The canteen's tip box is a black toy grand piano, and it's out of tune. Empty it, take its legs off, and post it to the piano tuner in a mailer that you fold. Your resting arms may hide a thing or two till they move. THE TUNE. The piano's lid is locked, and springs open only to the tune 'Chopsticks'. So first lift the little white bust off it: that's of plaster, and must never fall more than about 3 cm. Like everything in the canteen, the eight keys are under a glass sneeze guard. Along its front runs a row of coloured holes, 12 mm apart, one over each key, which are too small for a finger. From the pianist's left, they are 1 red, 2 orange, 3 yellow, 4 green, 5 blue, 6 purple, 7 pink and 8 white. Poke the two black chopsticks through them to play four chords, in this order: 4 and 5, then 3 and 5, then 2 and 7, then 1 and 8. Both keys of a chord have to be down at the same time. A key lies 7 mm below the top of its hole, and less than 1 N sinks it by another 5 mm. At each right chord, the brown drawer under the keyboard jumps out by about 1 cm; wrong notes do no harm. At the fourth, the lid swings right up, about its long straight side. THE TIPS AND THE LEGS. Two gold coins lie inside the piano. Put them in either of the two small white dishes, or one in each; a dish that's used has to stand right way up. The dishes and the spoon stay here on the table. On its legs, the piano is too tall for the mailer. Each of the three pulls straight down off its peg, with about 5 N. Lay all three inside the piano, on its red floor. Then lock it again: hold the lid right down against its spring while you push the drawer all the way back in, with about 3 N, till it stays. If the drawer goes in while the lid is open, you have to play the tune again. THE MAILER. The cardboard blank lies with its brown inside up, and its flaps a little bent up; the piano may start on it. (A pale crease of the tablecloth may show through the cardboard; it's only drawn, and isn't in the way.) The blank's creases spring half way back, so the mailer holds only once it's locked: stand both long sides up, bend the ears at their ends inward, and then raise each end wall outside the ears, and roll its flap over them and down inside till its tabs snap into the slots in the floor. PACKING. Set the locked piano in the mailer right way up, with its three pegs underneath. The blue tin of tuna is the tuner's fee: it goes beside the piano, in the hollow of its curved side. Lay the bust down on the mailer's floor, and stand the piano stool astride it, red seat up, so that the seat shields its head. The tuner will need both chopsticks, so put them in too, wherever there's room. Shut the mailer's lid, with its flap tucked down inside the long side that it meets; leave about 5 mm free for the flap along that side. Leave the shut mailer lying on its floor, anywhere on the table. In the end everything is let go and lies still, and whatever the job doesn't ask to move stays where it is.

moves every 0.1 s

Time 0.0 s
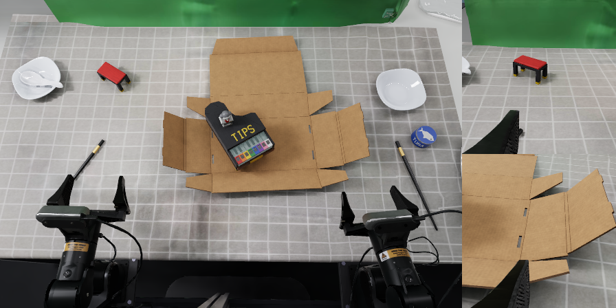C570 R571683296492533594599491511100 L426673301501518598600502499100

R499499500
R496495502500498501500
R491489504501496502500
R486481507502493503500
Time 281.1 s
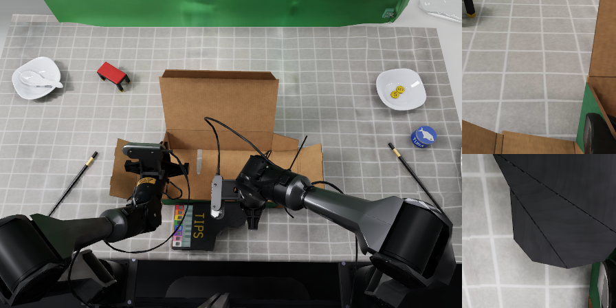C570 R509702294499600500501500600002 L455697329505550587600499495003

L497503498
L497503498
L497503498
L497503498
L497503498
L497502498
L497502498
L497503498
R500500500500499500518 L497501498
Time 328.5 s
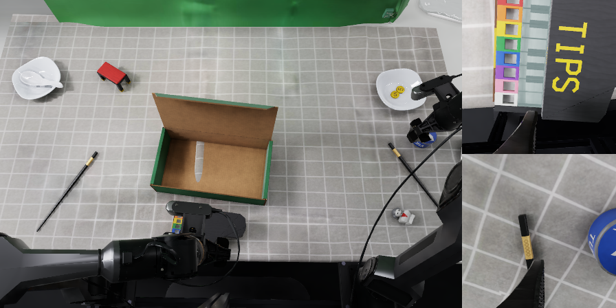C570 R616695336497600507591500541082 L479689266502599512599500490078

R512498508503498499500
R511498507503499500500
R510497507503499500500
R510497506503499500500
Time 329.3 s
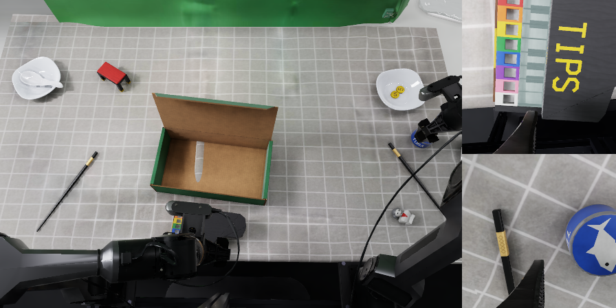C570 R622697337497600508590500543082 L479688267502599512599499489078

R502495505503500500500
R502495506
R501495506
R501495505
R501496505
R501496505
R501496505
R501495505
R501496505
R501496504
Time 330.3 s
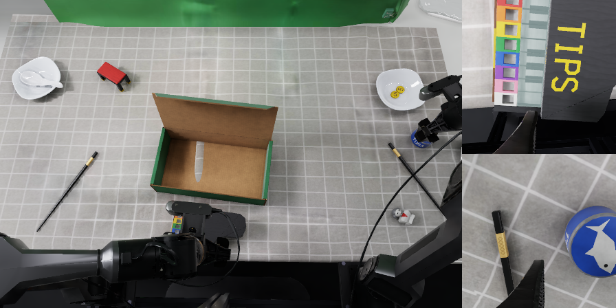C570 R622697337497600508590499543082 L479688267502599512599499490078

R502496504
R502496504
R502496504
R501496504
R501496503
R501497503
R501497503
R501496503
R501496503
R501497503
R501497503
R503506505501498499500 L498510502
R505514505501496500500 L497518504500501501500
R505517505501496500500 L496523505
R503517504501497500500 L498523505
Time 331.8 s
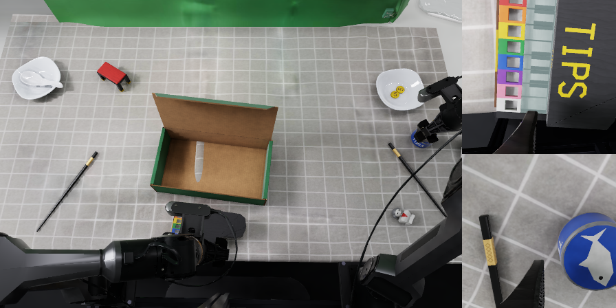C570 R623700338497600509589499545082 L478691267501599512599500489078

R501515503 L499520504
R500513502 L499518504
R500511502 L499516503
R499508502 L499513503
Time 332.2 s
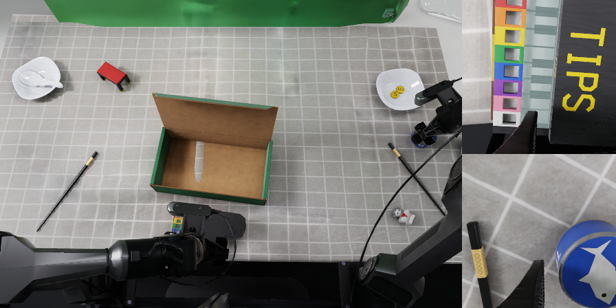C570 R624704339497600509589499546082 L478696268502599512599500489078

R499508501 L499513503
R499508501 L499513503
R498509501 L498514503
R498506501 L498511502
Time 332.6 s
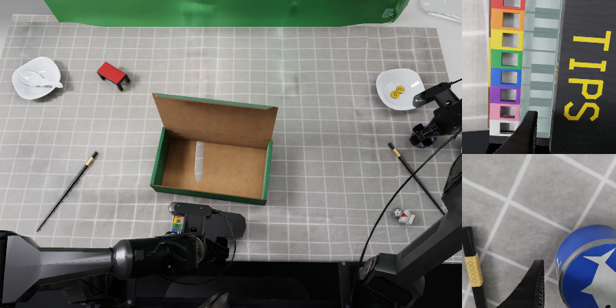C570 R624707339497600509589499546082 L478699268502599513599500489078

R498503501 L498508502
R498501501500499500460 L498506502500501501467
R498500501500499500460 L498506502500501501467
R498500501500499500473 L498506501500501502481
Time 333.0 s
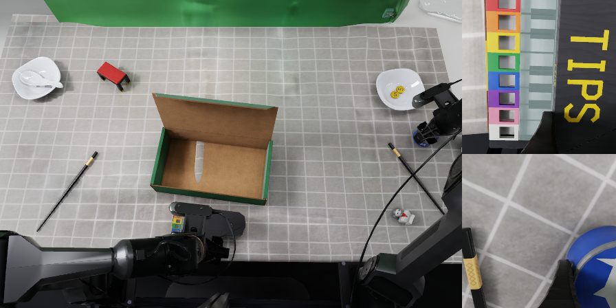C570 R624708339497600509589499546052 L478699268502599513599499488058

R498500501500499500489 L498505501500500502488
R498500501500499500489 L498505501500500501488
R498500501500499500489 L498505501500500501488
L498505502
L498506502
L498506501
L498505501
L498505501
L498506501
L498506501
L498505502
L498505502
L498506501
L498506501
L498505501
L498505501
R484487502 L498492500500501498490
R468473503 L498479499501501495490
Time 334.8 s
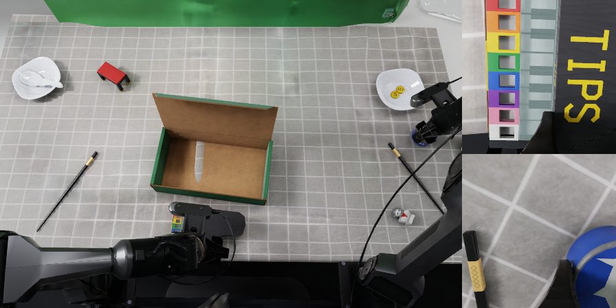C570 R623708340497600509588499547052 L478699268502599513599499488058

R458470503 L499471499501501492490
R457472500500501501490 L500469498501501491490
R461478498 L503469497500502491490
R462482495 L505469497500502491490
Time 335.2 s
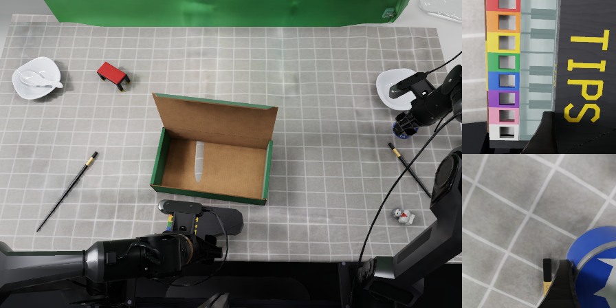C570 R606700342496600509587500549052 L476690268510599514599492488058

R461484493499503500490 L505469496500503491490
R462485492 L505469496500503491490
R462486491499502500490 L505469496501502490490
R462486489 L505468497501502490490
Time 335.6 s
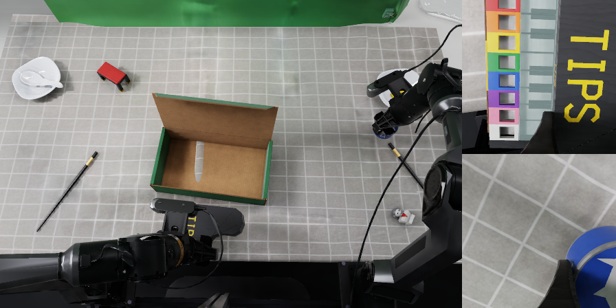C570 R592697340495600507587501549052 L476682267517598514598485486058

R462486488499502499490 L506468497501502490490
R464487487 L509476513501501494490
R465488485499503499490 L511484528502500498490
R465489484 L513489540503500501490
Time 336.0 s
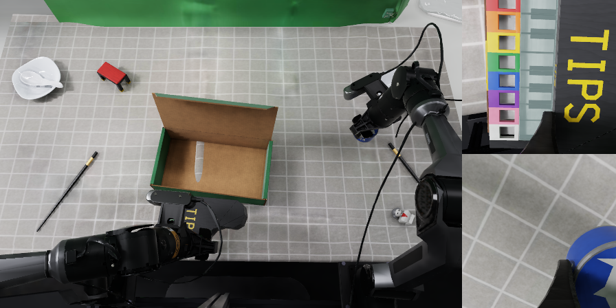C570 R578694337496600505587501549052 L477676271520597515598482487058

R477491488 L511493531503500501490
R478491487500502499490 L508494533503501501490
R476491484 L506495538502500501490
R470490481499502499490 L505495545503500502490
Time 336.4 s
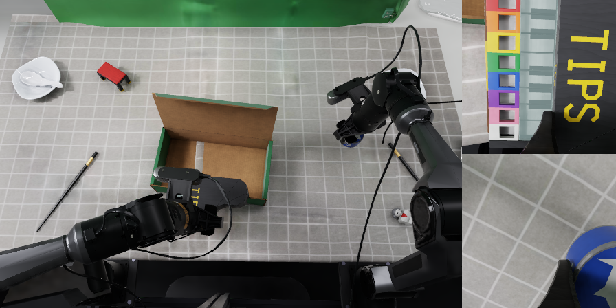C570 R568693333496600504587501549052 L478675283515597517598487488058

R478491485 L505495534
R479492484 L502496534502500500490
R477492481 L499496539502500500490
R473491477 L497496545502500501490
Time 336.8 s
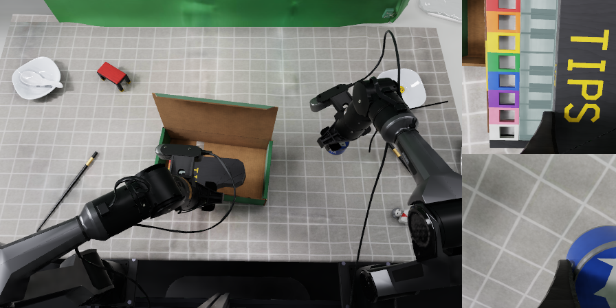C570 R559692328497600503587501549052 L477676294510598518599492489058

R480492483 L499496535
R481492481 L497496535502500500490
R479492478 L493497538502500500490
R475492474 L490498543502499500490
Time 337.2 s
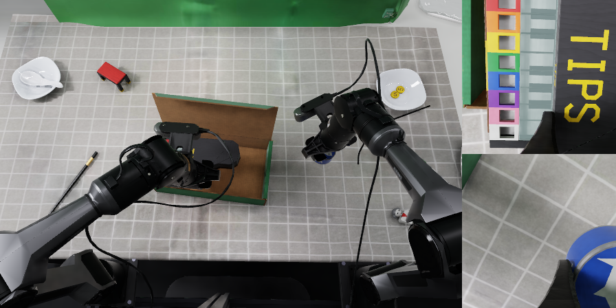C570 R550690321497600503587501549052 L474677305506598518599496490058

R483493481 L493497534
R483493479 L499495521503501498490
R481493475502502500490 L504494511503501497490
R479492472502502500490 L505493508503501497490
